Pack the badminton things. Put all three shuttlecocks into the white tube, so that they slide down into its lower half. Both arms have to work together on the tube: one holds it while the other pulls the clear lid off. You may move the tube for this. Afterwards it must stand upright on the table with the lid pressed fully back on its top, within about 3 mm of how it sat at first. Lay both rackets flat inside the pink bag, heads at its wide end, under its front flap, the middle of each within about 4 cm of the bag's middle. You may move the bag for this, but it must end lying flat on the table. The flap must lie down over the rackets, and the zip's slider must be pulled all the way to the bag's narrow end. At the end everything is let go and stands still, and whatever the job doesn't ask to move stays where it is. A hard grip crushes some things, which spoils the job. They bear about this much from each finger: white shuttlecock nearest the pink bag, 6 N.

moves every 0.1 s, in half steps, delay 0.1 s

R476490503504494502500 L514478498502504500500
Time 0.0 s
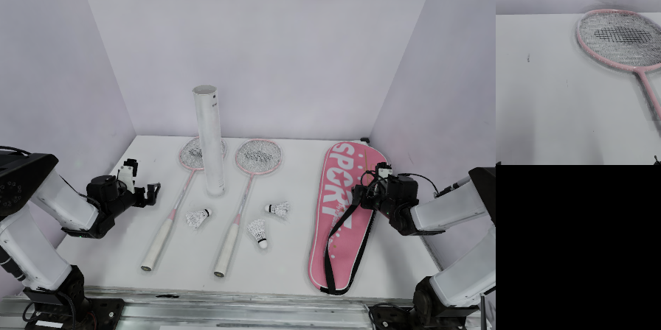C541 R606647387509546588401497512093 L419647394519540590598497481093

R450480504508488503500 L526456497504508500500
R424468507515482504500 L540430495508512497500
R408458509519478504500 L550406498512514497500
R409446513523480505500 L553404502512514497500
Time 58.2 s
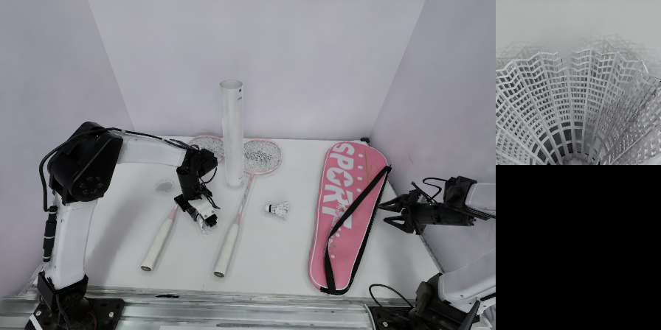C541 R608648362449567554451426546045 L461665367503600494423498436025

L498496502500500500495
L500496502
L500496504
L500496504
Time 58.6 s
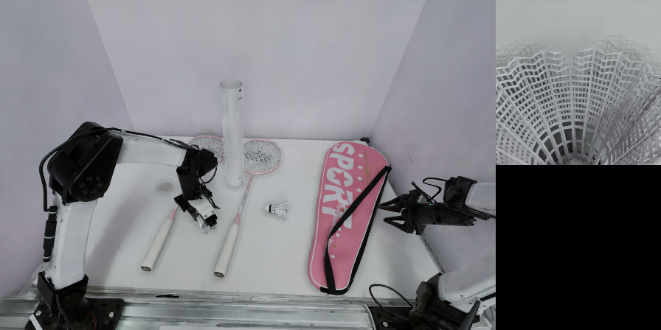C541 R608648362449567554451426546045 L461665367502600494423498436022

L500496504
L502470504
L502440504
L507406509503492490500
L510378513504484481500
L514370514502474469500
L516370516501464462500
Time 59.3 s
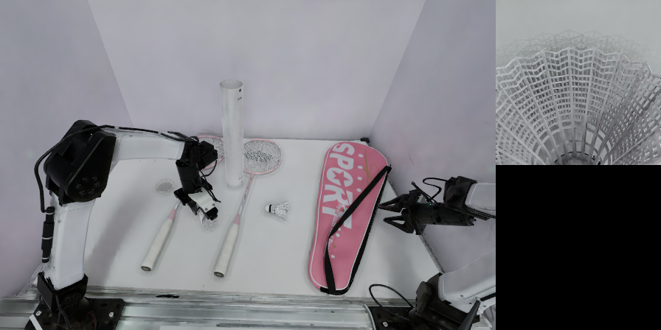C541 R608648362449567554451426546045 L463657369505600495425500434022

L520380518499460456500
L524390515496460454500
L530392515498460452500
L532388518500460452500
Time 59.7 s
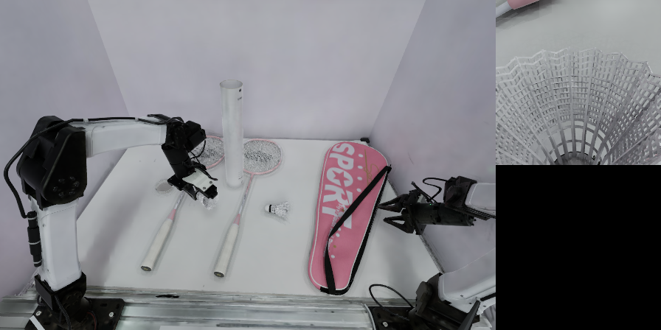C541 R608648362449567554451426546045 L464642372523597498441512420022

L535380522502460449500
L537378526504460447500
L538378530505460445500
L538376532507460445500
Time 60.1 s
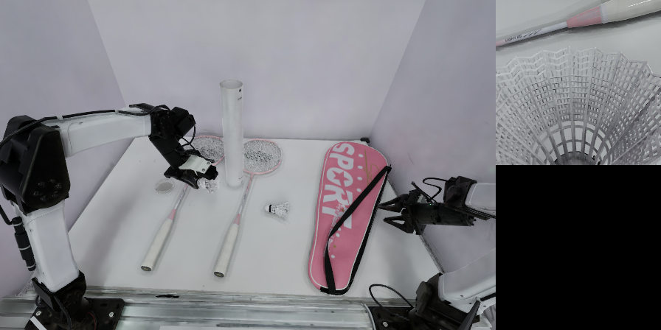C541 R608648362449567554451426546045 L467631375539592504461520410022

L538374532507460445500
L536376530505460445500
L534380530505462445500
L532382528503462445500
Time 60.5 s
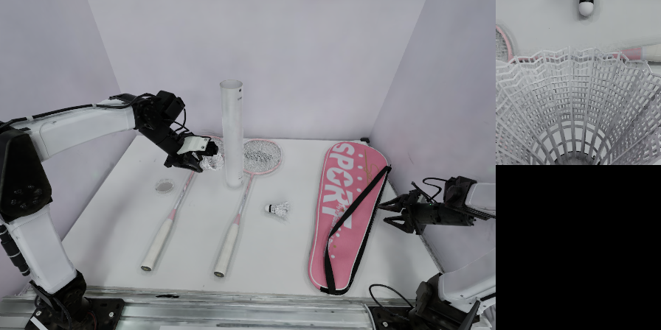C541 R608648362449567554451426546045 L472616380554583516485528405022

L529384527503462445500
L529384527503462445500
L527384527505462445500
L528380529508462447500
